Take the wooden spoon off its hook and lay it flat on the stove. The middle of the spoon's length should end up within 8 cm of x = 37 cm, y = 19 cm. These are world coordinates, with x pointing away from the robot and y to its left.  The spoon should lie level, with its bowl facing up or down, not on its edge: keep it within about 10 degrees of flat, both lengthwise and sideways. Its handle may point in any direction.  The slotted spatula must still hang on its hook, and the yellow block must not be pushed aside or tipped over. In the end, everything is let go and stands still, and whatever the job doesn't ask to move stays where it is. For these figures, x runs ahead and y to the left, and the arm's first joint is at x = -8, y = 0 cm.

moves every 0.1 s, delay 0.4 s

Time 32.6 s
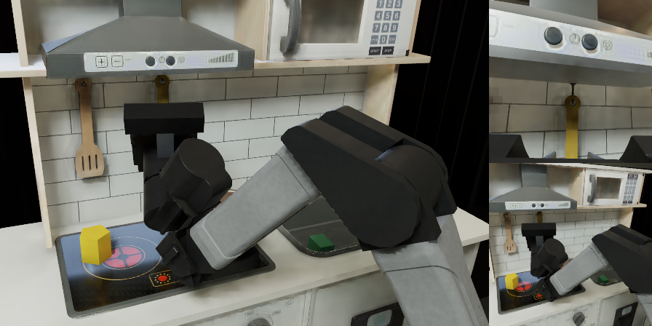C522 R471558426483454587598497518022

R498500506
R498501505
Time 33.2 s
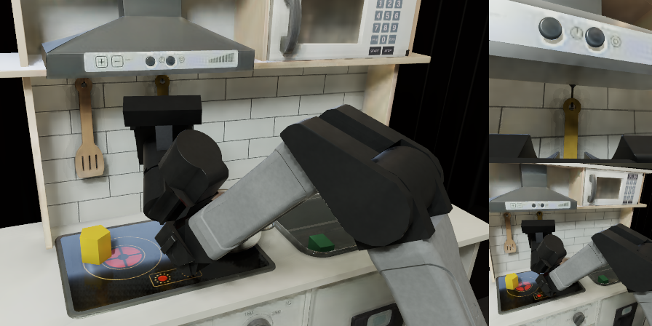C522 R471557429483454587599496517030

R499502501
R499502501
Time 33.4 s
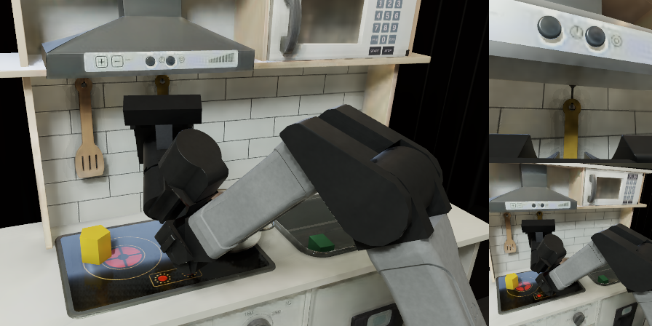C522 R471557430483454587599496517030

R499501501
hold
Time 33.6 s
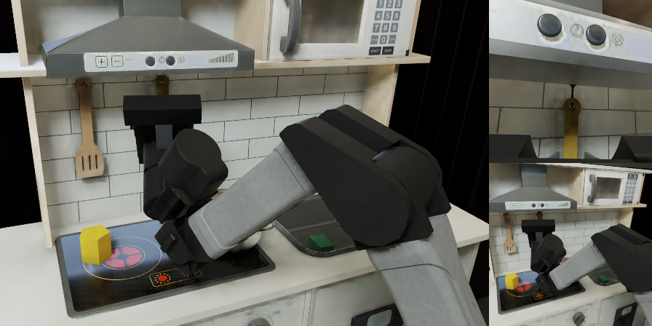C522 R471557430483454587599496517030

hold
hold
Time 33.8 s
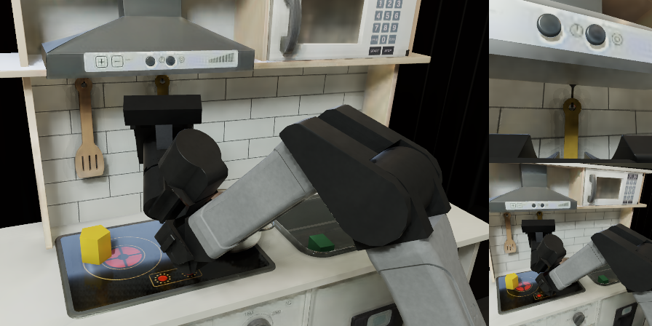C522 R471557430483454587598497517030

R500500500500500500470
R500500500500500500470
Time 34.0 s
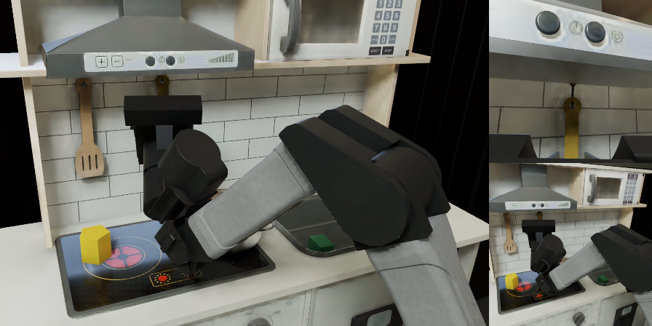C522 R471557430483455588598498518030

R500501500500500499484
R500500500500500500487
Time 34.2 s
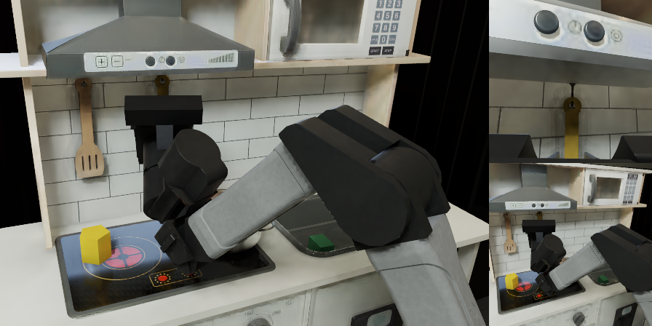C522 R471557430483455588598498518030

R500501500500500500487
R500500500500500500487
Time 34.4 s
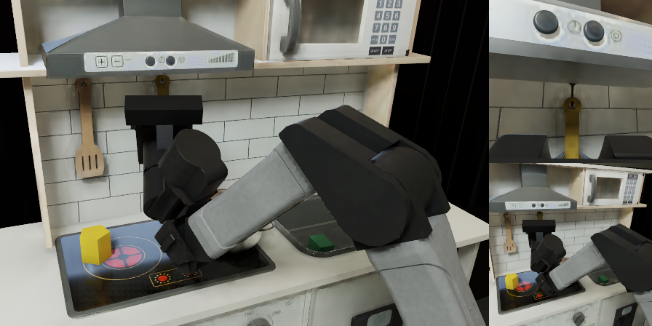C522 R470557430483455588598498518015

R500497500
R500493500
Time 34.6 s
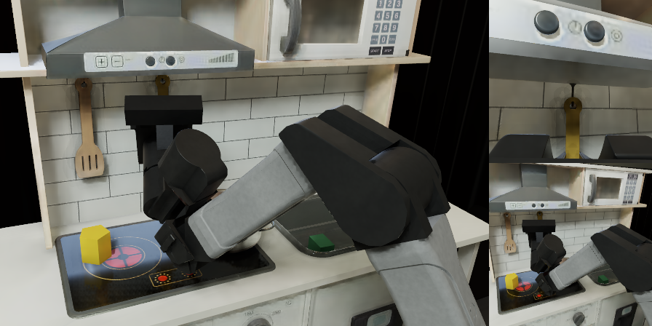C522 R470557430483455588598498518014

R500493500
R501494499
R502494499
R502495499
R502495499
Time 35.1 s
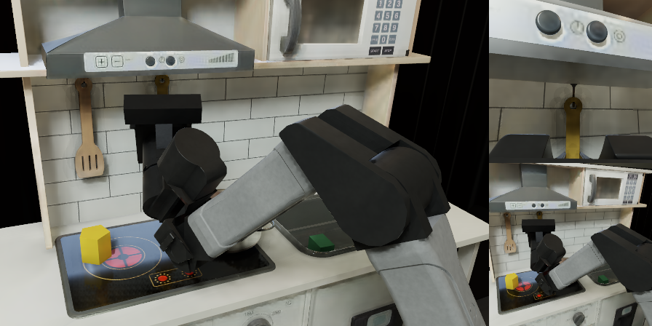C522 R470557430483455588598498518014

R502495499
R502495499
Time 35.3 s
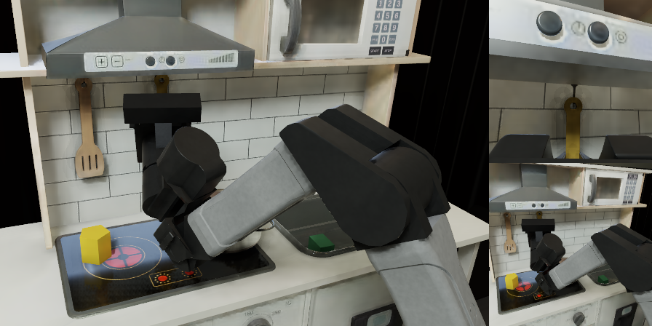C522 R470557430483455588598498518014

R502495499
R502495499
R502495499
R502492497
R502489496
R503489493
R503488491
R504489487
R506489483500500501490
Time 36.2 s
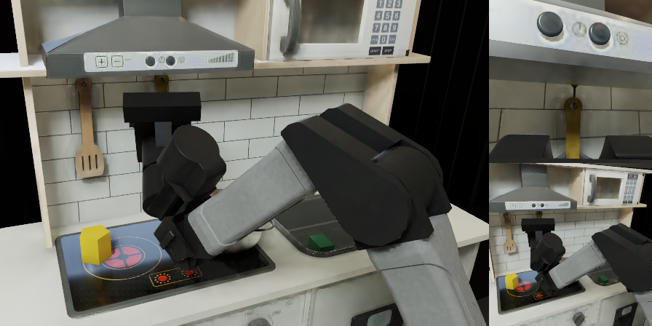C522 R470557430482456588598497518014

R507492481498500501490
R506493480
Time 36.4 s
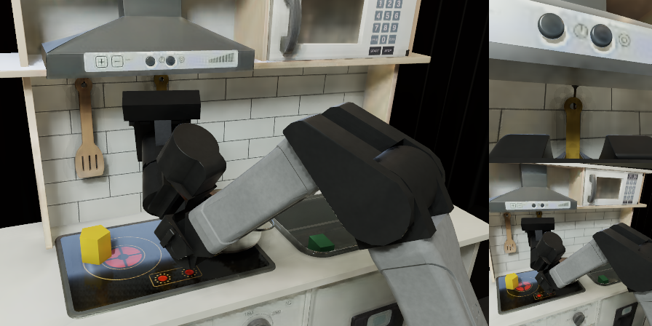C522 R470556430482456588598497518014

R505494481498501502490
R505497483
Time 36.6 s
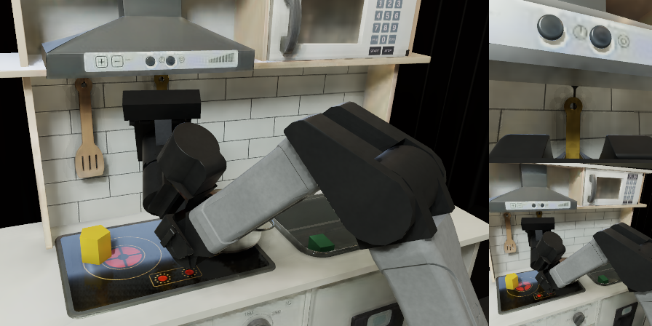C522 R471556430482457588598496518014

R505499484498501502490
R505504484497501501490
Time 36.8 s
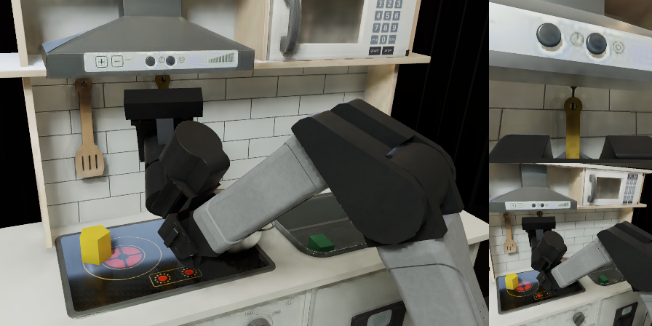C522 R471556428481458589598495518014

R504504486497501501490
R504502489
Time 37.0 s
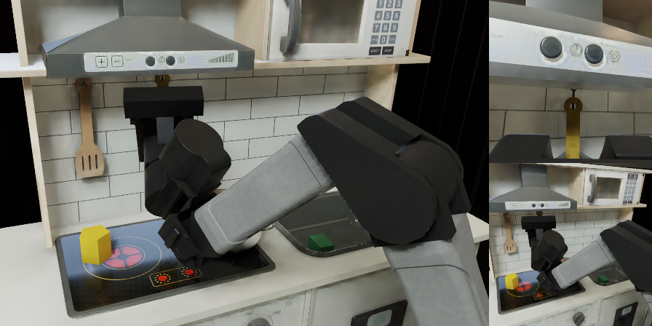C522 R471555426482458589598496518014

R503501491
R503501492
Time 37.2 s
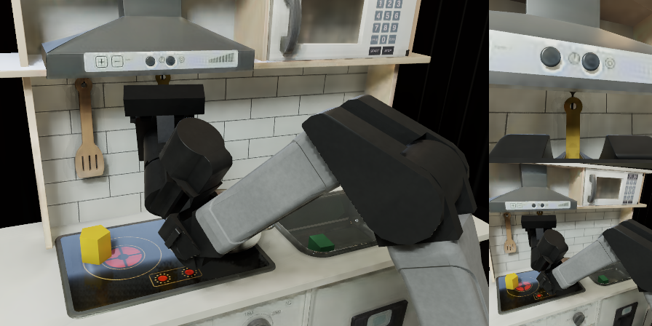C522 R471555425482459589598497518014

R503502492
R503502492
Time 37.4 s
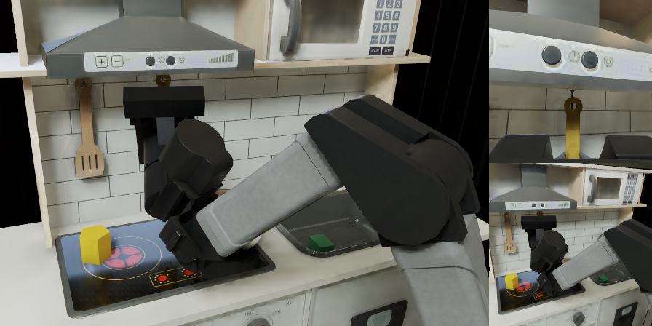C522 R472556424482460590598496518014

R502500493
R501498495
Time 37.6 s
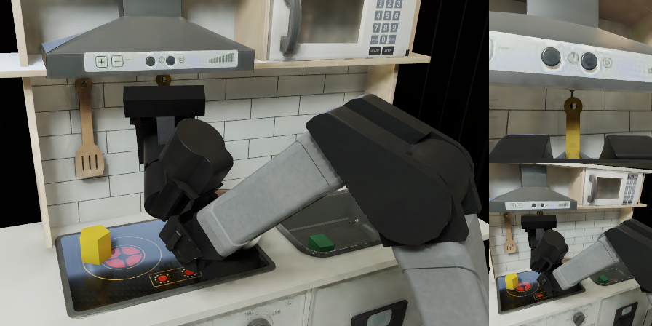C522 R472555424482460590598497518014

R501498498
hold
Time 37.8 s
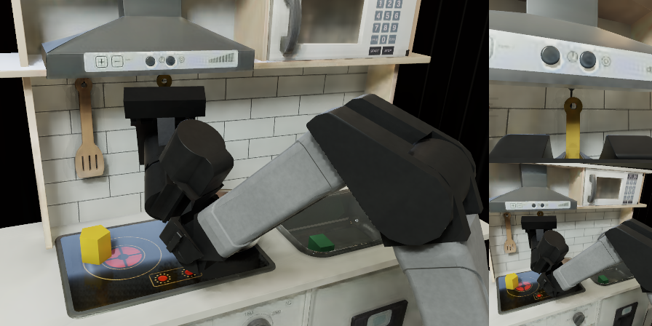C522 R472556423482461590598497518014

hold
hold
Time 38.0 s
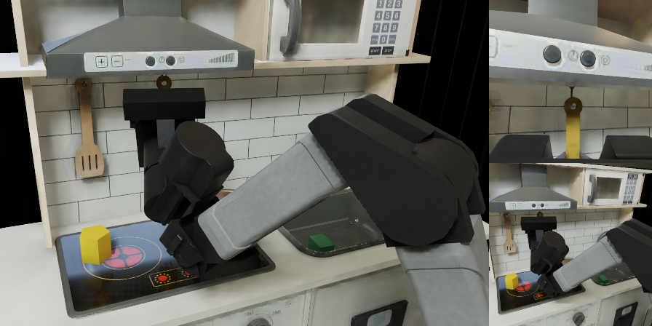C522 R472556422482461590598497518014

R499506492493499497490
R498511484486498495490
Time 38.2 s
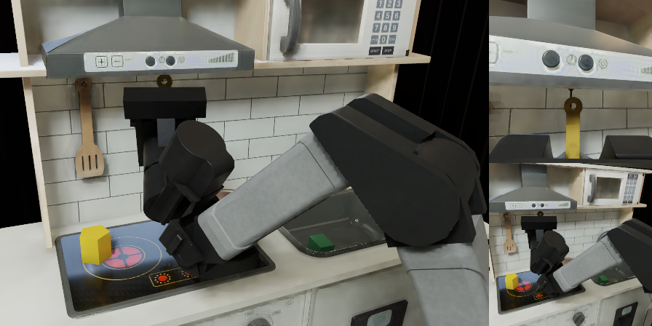C522 R472556422483461590598498518014

R499512477482497496490
R500509475481497499490
R501512478480498500490
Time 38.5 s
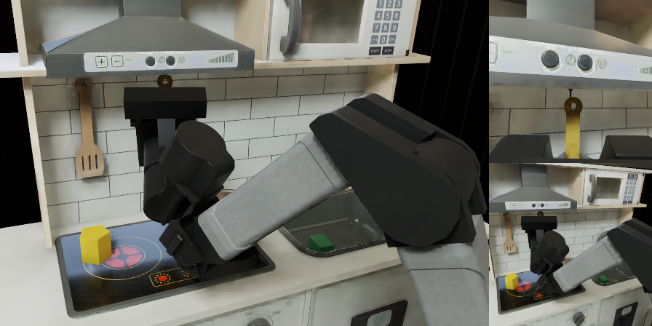C522 R472557422482463591598496518014

R501515479480498500490
R500517480480498501490
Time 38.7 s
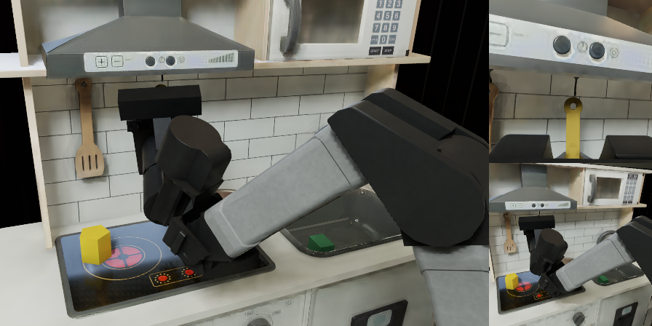C522 R472561418478476595598491520014

R498514481481498502490
R496509483481498503490
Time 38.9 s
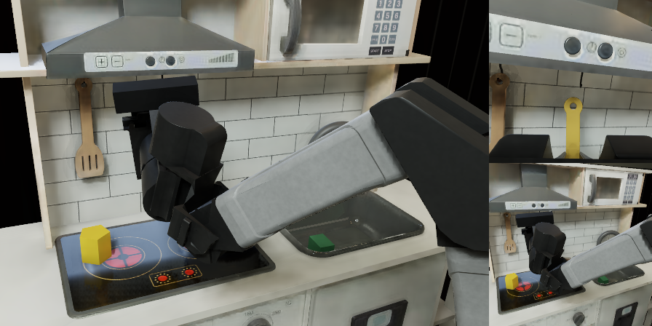C522 R472563413476488596597489523014

R493502485482498505490
R490498486482498507490
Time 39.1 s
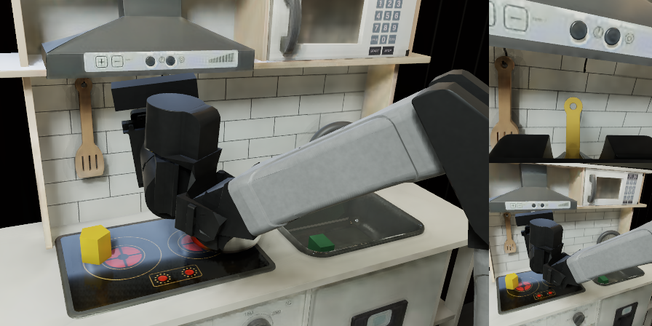C522 R473569409474503597596486526014

R487498486482497507490
R485501487481496506490
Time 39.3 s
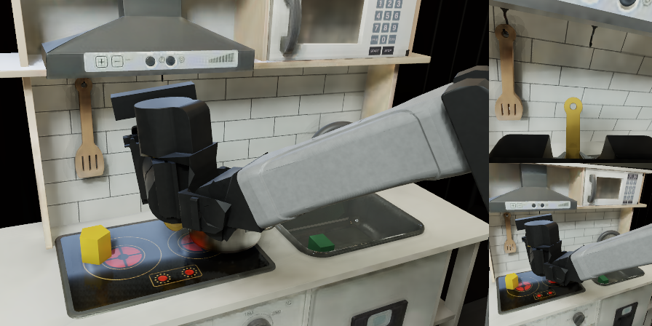C522 R475574406475514596595484527014

R484505488480495505490
R484511491479495504490
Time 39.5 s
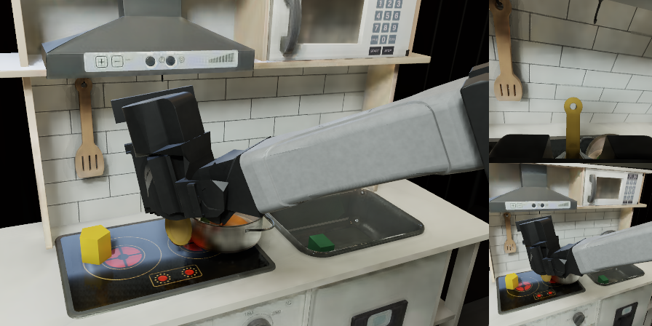C522 R477578402477529593595484528014

R483518493478495502490
R484527496476495499490
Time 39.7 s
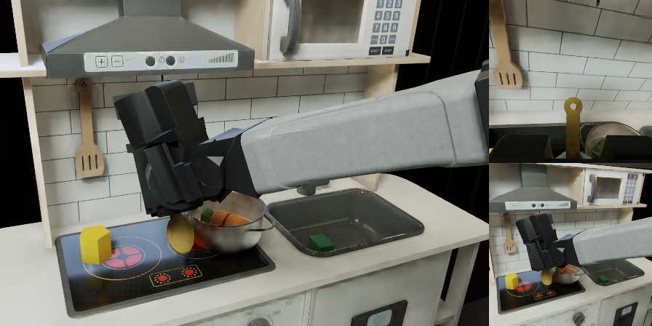C522 R477579399477540589594486530014

R485532498475495498490
R485531500475495498490
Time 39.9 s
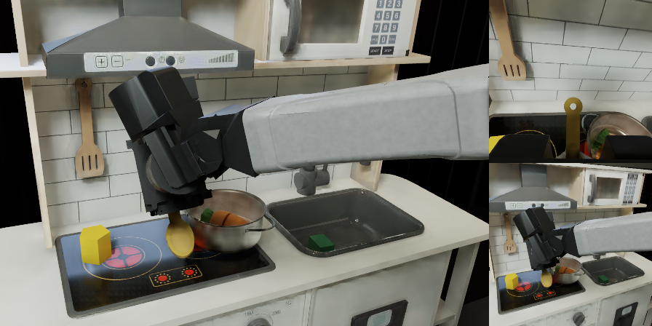C522 R477579397476546585594488533014

R484528501475495498490
R484520502482496500490
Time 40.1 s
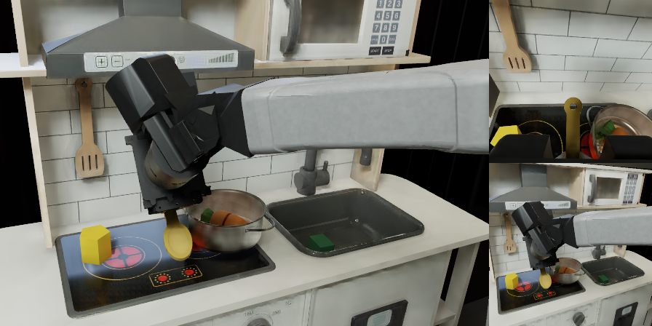C522 R477580395475555579593491536014

R484519503484497500490
R487520502484497499490
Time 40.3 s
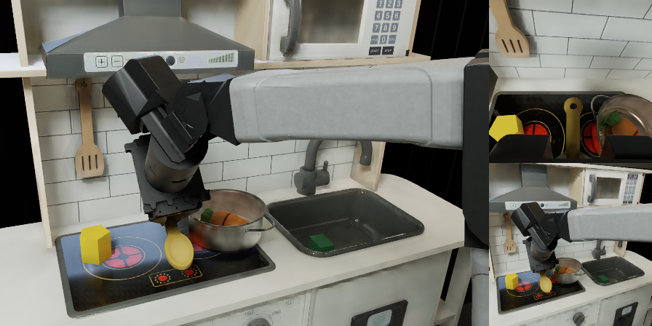C522 R477585394476566571592492538014

R488521505484497499490
R490519505487498499490
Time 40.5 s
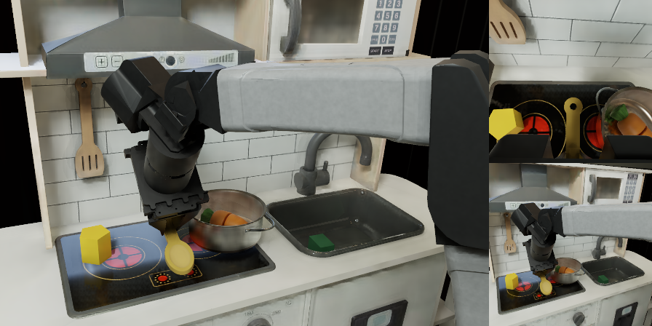C522 R476588394477575562592495540014

R491518504492498500490
R491517503495498501490
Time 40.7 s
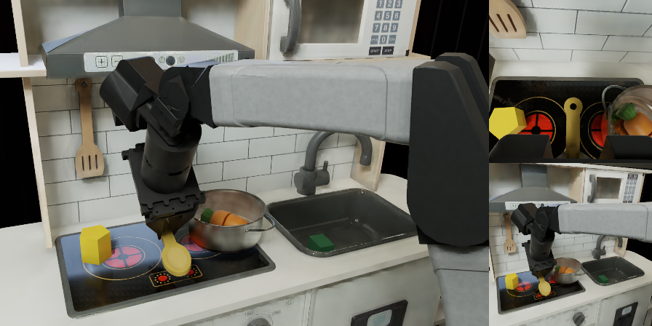C522 R475589393477579557591496541014

R492517503496498501490
R495520502495499499490
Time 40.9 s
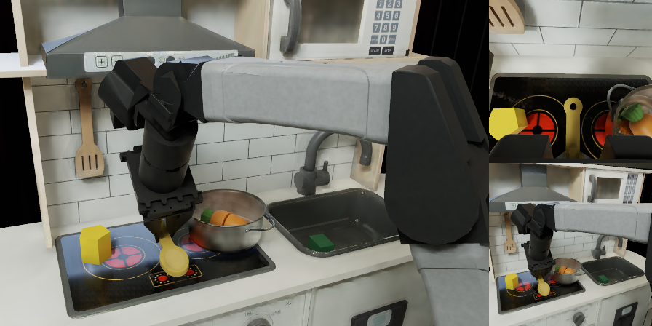C522 R475591393478583551591498542014

R498524501495499498490
R499524501495499497490
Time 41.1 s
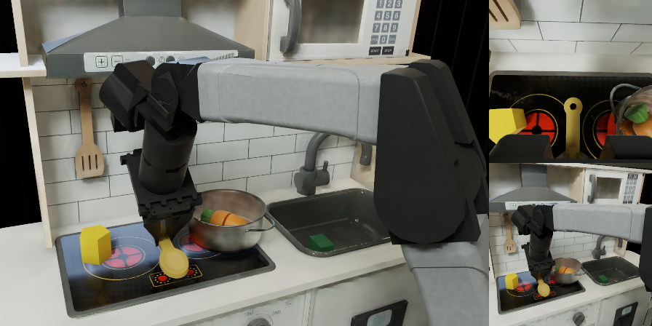C522 R474592394477583550591500542014

R500523500495499497490
R500520501495499497490
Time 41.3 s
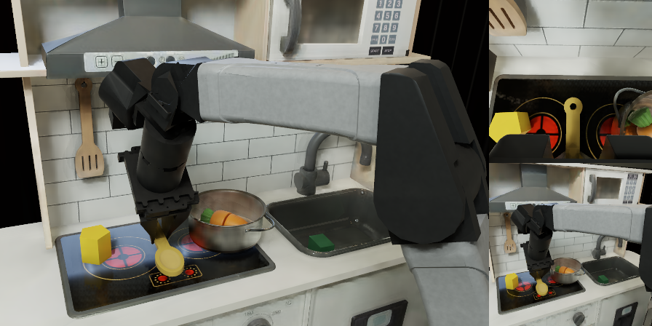C522 R473591394475583550590501543014

R500520501495499497490
R500519501495499497490
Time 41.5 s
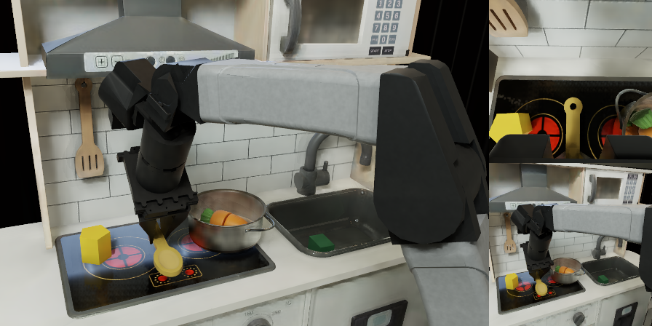C522 R473592394475583550590501543014

R500519501495499497490
R500518501496500497490
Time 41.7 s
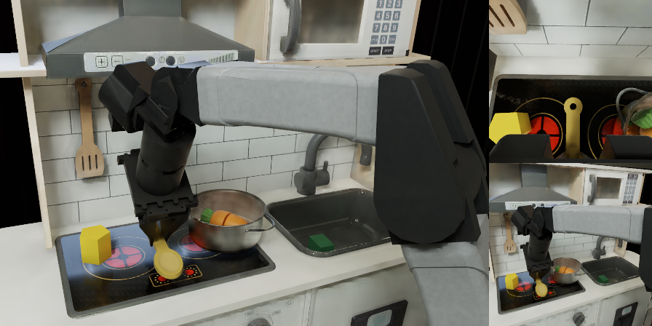C522 R473592394475583550590501543014

R500513501497500498490
R500505500
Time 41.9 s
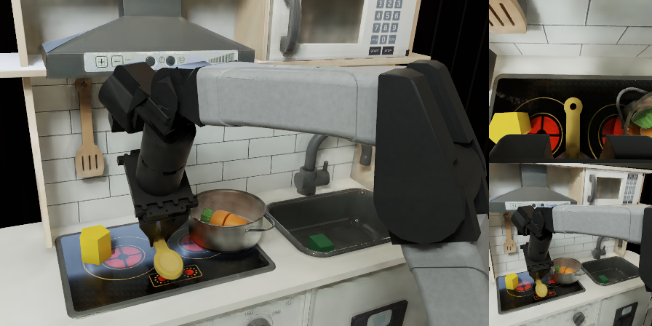C522 R473593394475583549590502543014

hold
hold
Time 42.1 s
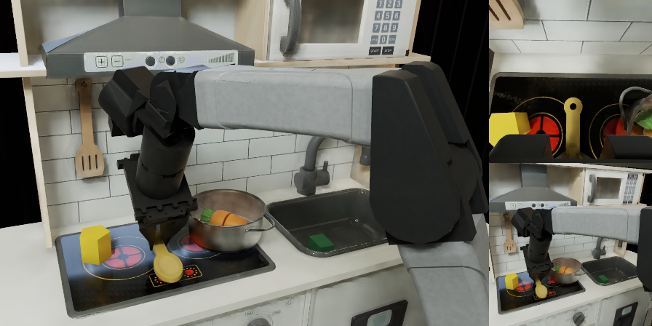C522 R473596394476585547590501543014

hold
R500499501501500500524
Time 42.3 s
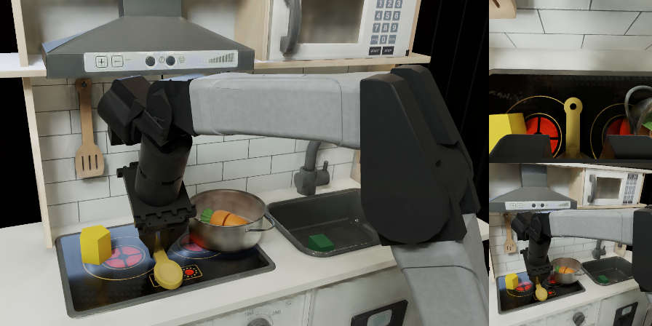C522 R472598394477586546590501543014

R500499501501500500524
R500499501501500500522
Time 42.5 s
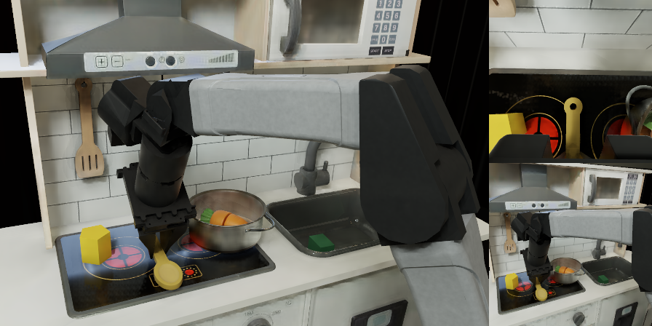C522 R473598394477586546590501543014

hold
hold
hold
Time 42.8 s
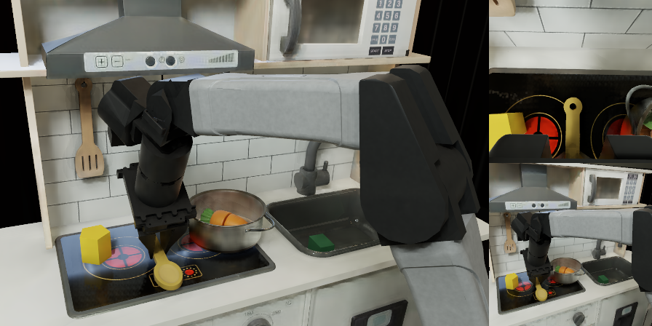C522 R473598394477586546590501543025

hold
hold
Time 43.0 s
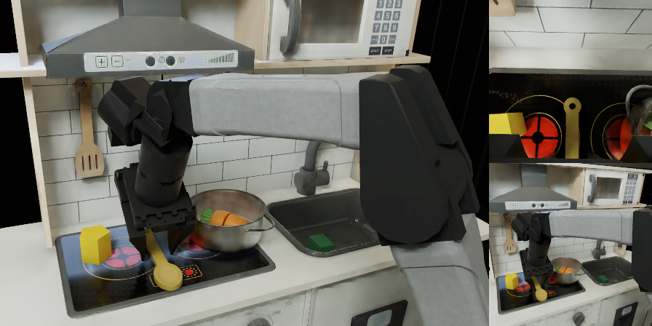C522 R473598394477586546590501543038

hold
hold
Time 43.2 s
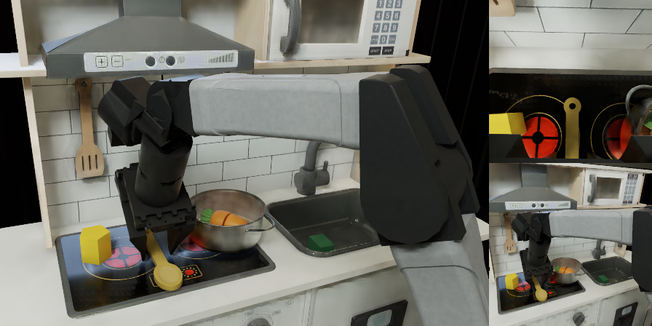C522 R473598394477586546590501543038

R502494499
R502488497
R506476489
R507462482
R511451474502500503500
R510440466504500506500
R507437464506501509500
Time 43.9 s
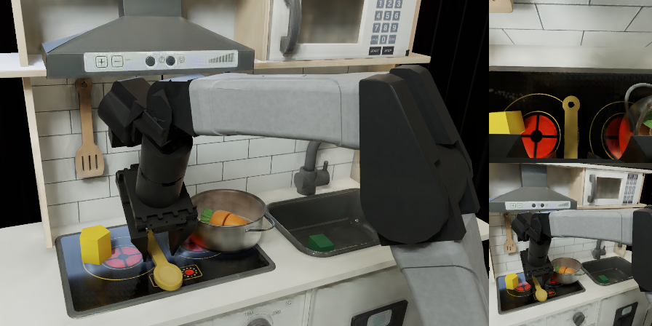C522 R474598393479587545590500543038

R507442466506501509500
R504460479504502508500
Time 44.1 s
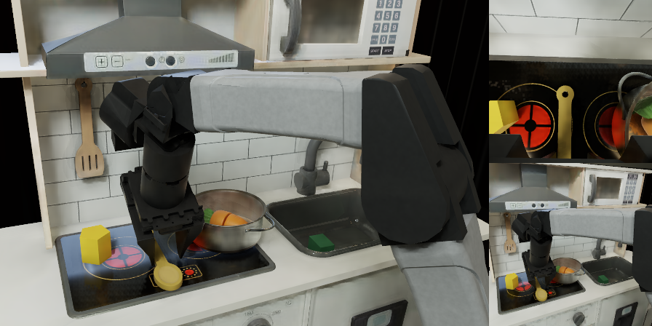C522 R477597390483589542590497543038

R502475490503502506500
R500485496502503504500
